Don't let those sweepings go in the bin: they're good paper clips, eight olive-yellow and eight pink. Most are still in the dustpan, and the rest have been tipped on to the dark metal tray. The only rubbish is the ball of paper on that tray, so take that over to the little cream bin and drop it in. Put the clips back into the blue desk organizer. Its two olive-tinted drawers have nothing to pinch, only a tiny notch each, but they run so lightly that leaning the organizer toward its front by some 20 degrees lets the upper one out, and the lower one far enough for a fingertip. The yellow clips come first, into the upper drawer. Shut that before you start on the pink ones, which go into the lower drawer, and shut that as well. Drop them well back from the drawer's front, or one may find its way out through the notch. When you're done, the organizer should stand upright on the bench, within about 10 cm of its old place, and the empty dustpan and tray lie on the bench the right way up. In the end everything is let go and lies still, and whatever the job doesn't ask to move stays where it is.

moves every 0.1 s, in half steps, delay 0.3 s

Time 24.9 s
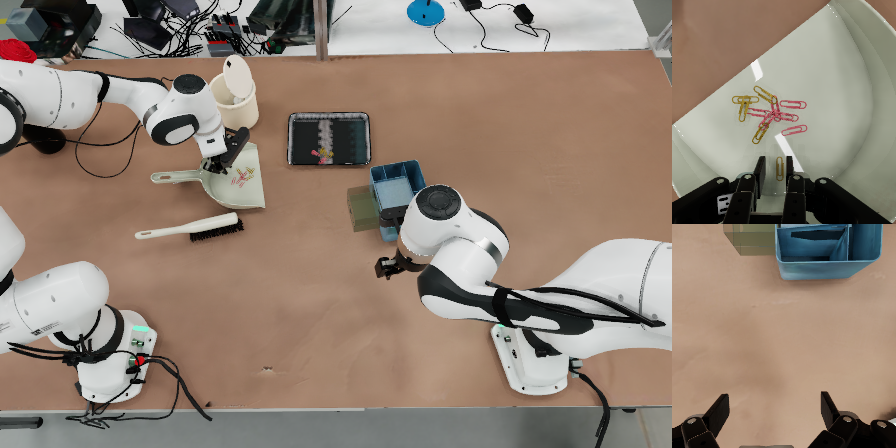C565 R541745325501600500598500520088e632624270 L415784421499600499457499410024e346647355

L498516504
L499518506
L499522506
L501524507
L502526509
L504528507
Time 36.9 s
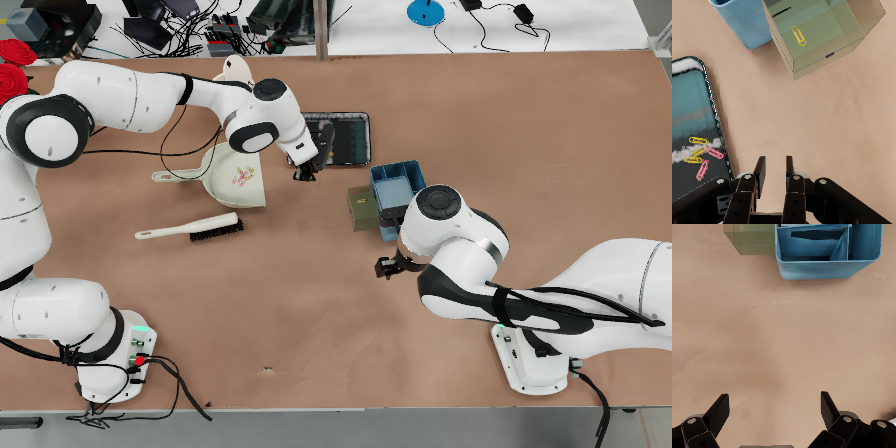C565 R541745325500600500598500520088e632624270 L482769407519598499471505405024e374650358

L396502513503542513500
L396500513503542513500
L398500512501542514500
L396500513501540514500
L398500514503540513500
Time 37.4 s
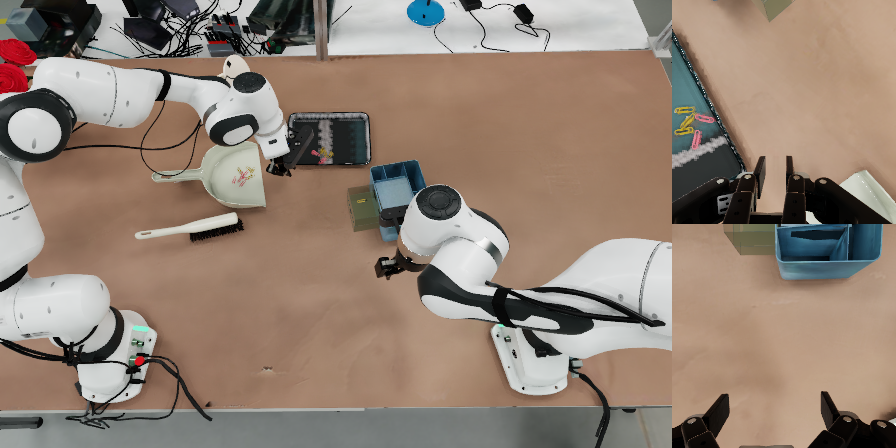C565 R541745325500600500598500520088e632624270 L464773413514599498450506413024e366650359

L401500515503540513500
L398500514503540513500
L398500514503542516500
L401504515503540516500
L409506513501538514500
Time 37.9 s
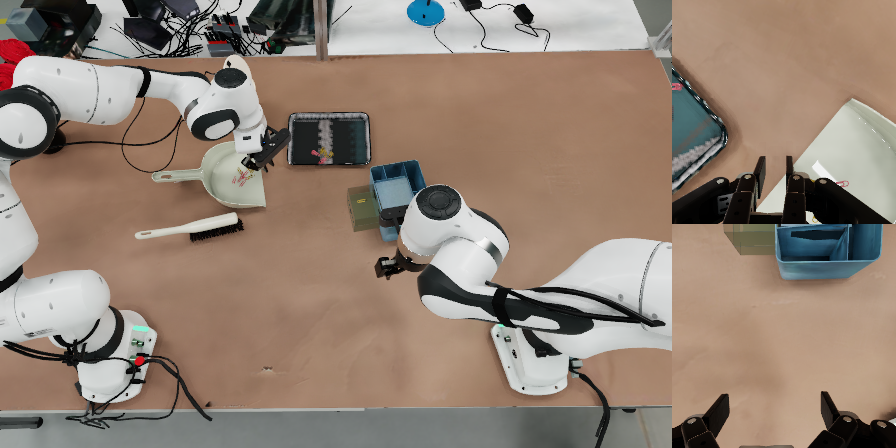C565 R541745325500600500598500520088e632624270 L447776419508600499433504426024e359650359

L428504507502530512500
L439506504500522510500
L447508502501514507500
L454508501499510506500
L466504500498508504500
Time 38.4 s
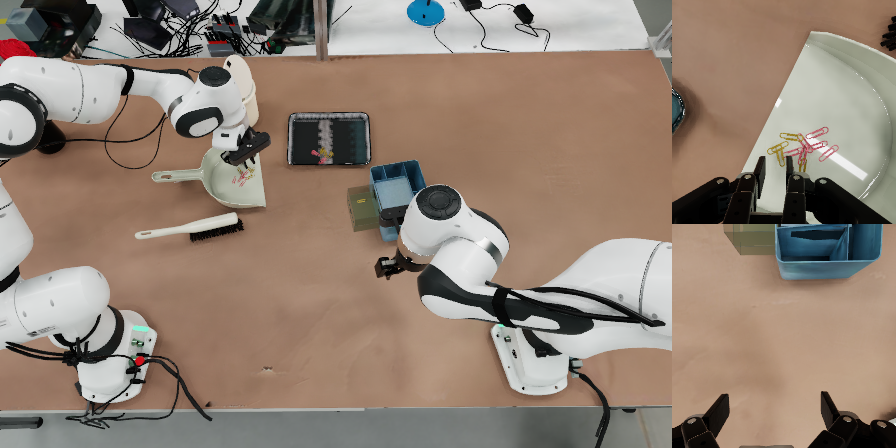C565 R541745325500600500598500520088e632624270 L433780423502600500420502440024e353650359

L473502499498508501500
L479502499498508501500
L479506499498508501500
L479508499500508500500
L482508500500508500500
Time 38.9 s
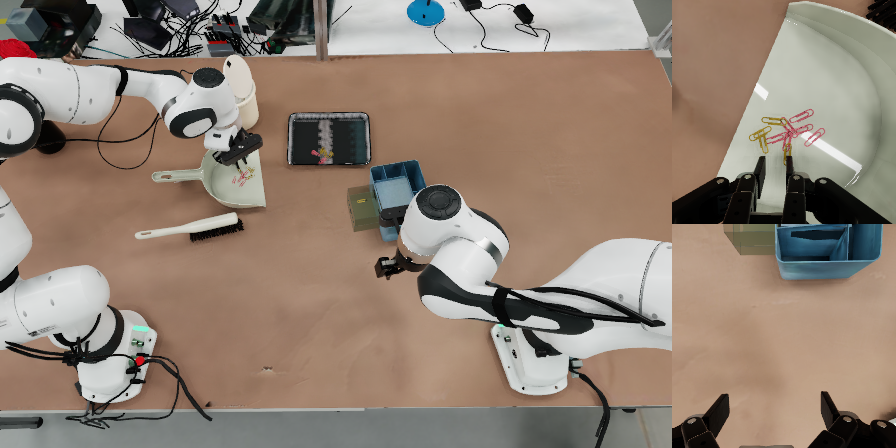C565 R541745325500600500598500520088e632624270 L426782425500600500419500442024e352651359

L483510501499508498500
L489506499499506498500
L493502498499506498500
L496498498500506497500
L499496498500506497500
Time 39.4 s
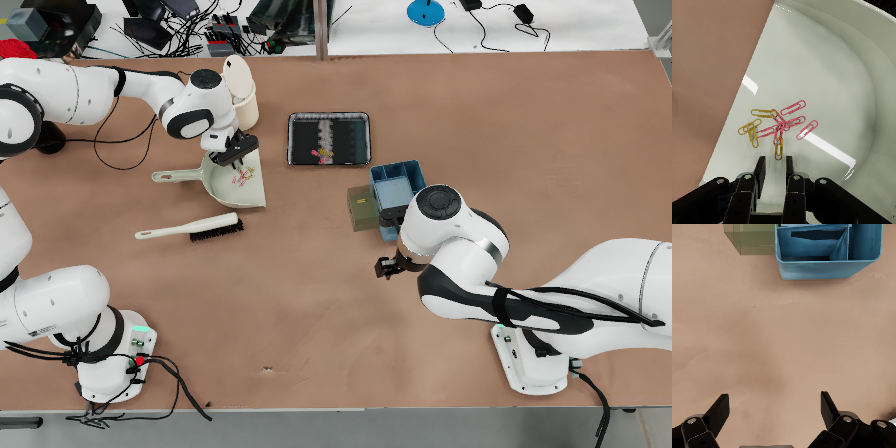C565 R541745325500600500598500520088e632624270 L423784425499600500418499442024e351651359

L499496498500506497500
L497498497499506498500
L497498497499506498500
L500496497
L502496496
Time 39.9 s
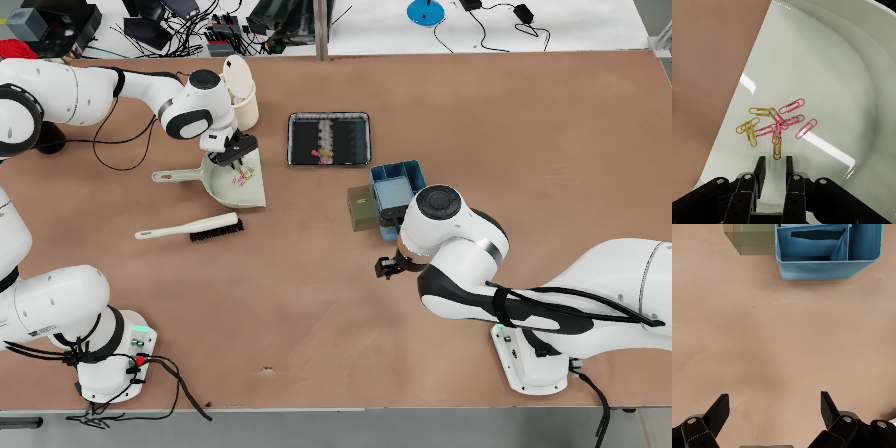C565 R541745325500600500598500520088e632624270 L423784425499600500418499443024e351651359

L505496496
L505496496
L503496497
hold
hold
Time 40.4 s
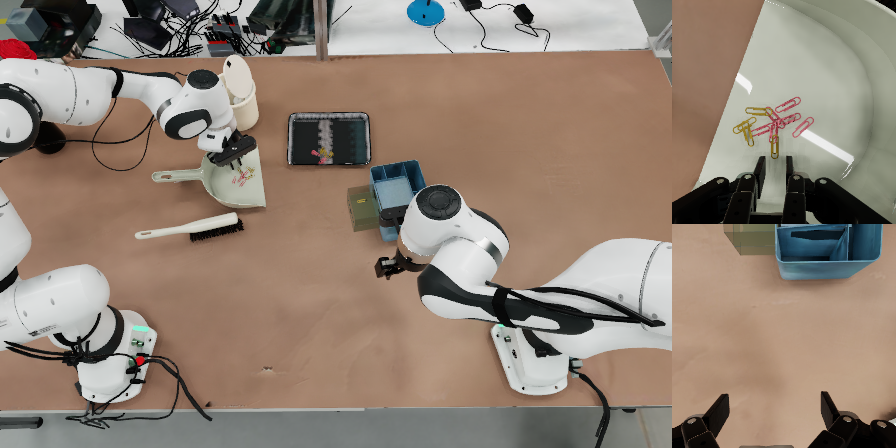C565 R541745325500600500598500520088e632624270 L422784425499600499417499445024e350651359

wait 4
L500504500
L498510501
L498512501
L500514503
L500516503
L498516504
L498518507
L496518508
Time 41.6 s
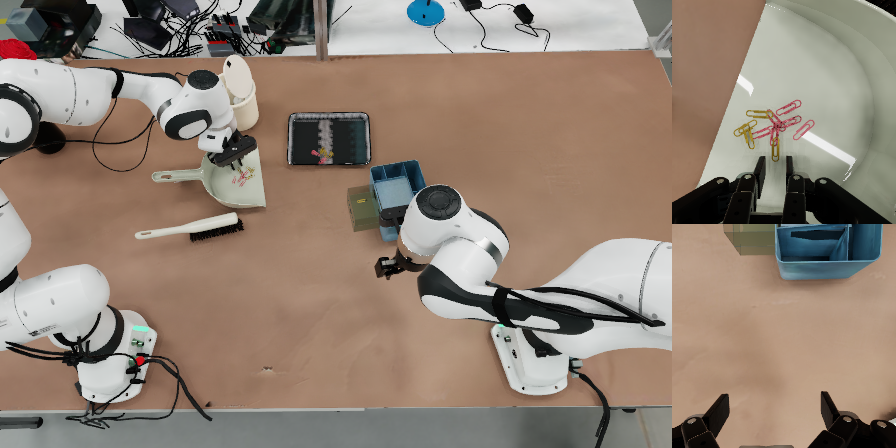C565 R541745325500600500598500520088e632624270 L423785425500600499417499445024e350652359

L496518508
L498518510
L498516510
L499514511
L499512511
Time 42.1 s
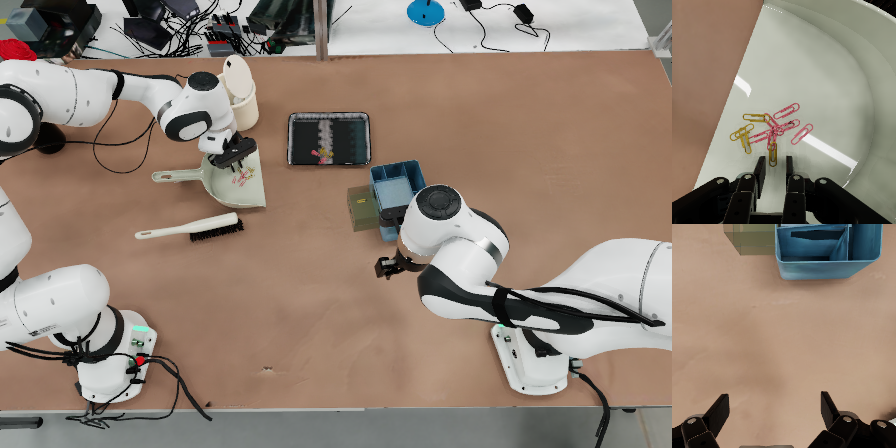C565 R541745325500600500598500520088e632624270 L422786424500600498417499445024e349652360

L500510513
L500510513504502502476
L500508513504502502476
L500508513504500502479
L500506510504500502490
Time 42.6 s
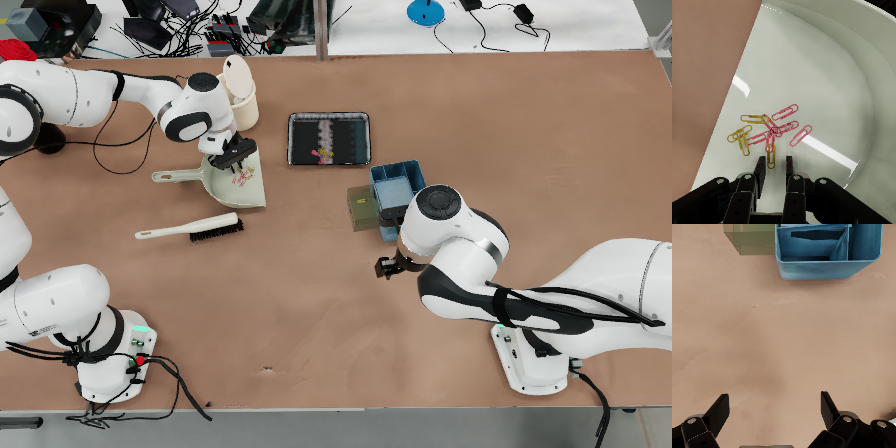C565 R541745325500600500598500520088e632624270 L422787424500600497417499445022e349653360

L501488507503500503493
L501472507501500502493
L510454502501496502493
L517436496
L533422483500490500493
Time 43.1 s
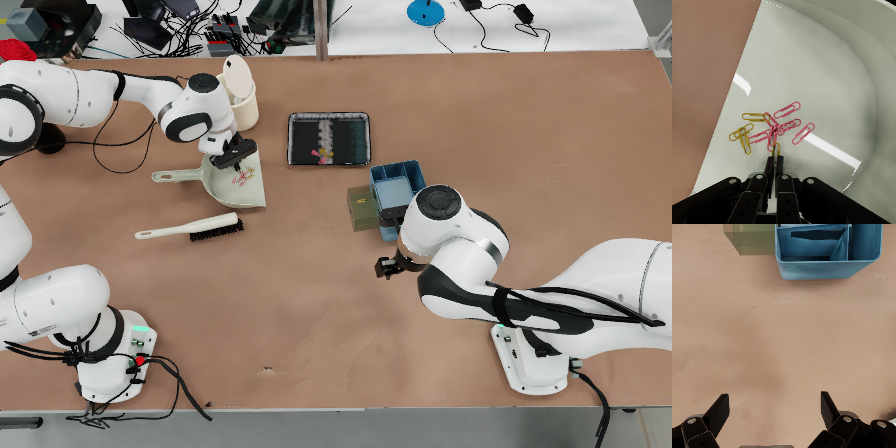C565 R541745325500600500598500520088e632624270 L422787424500600499416500445006e350653360

L541414474498488501493
L542414463497484503493
L541416456495484504493
L540420451495482504493
L540422451497482505493
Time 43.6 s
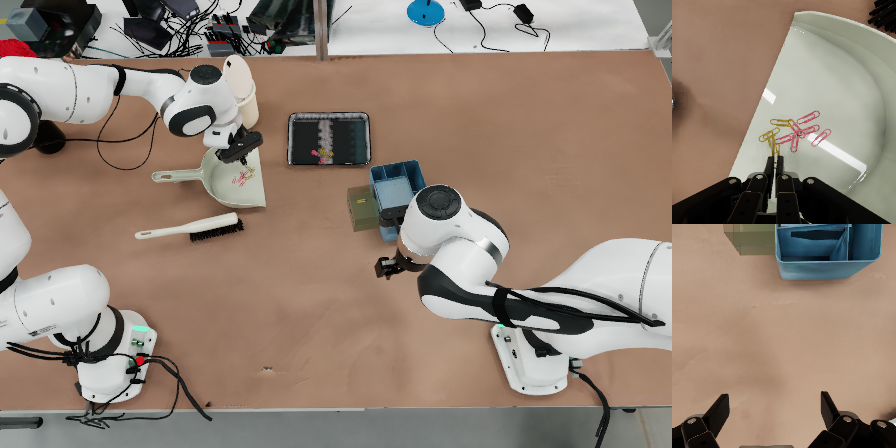C565 R541745325500600500598500520088e632624270 L430778425504600500418503443006e351649358

L542428450497482505493
L546432449495482507493
L552444447495476504493
L558454447494470502493
L562468446493466501493
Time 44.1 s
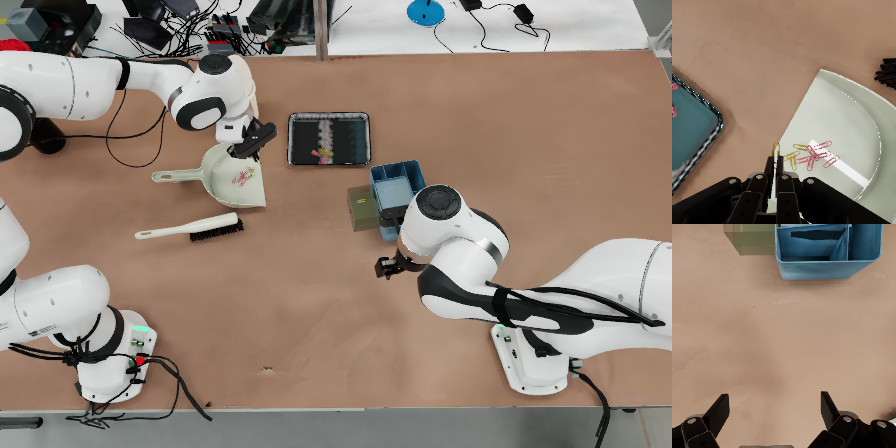C565 R541745325500600500598500520088e632624270 L442766419507600500423505436006e355644354

L565478446493464498493
L570484450495462497493
L573488453496462495493
L575490456496460495493
L576492458496460495493
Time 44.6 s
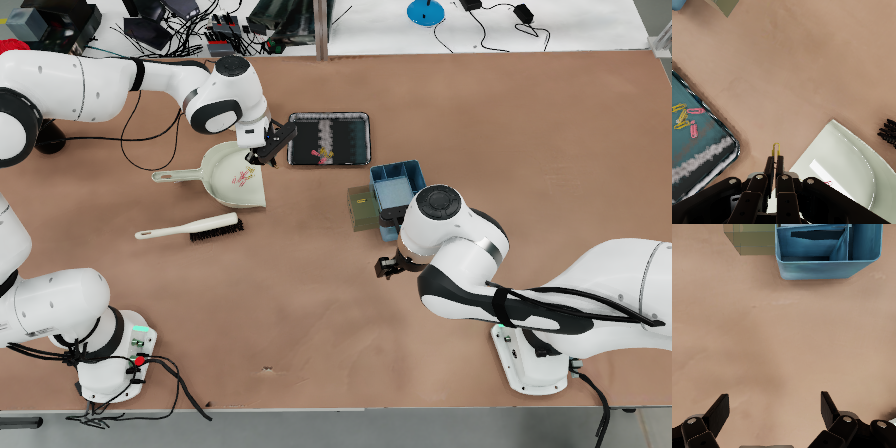C565 R541745325500600500598500520088e632624270 L456760411509600498435504424006e361641351

L576492460495460494493
L576492463495462494493
L577490465496462493493
L578492466496460493493
L581492466496460493493
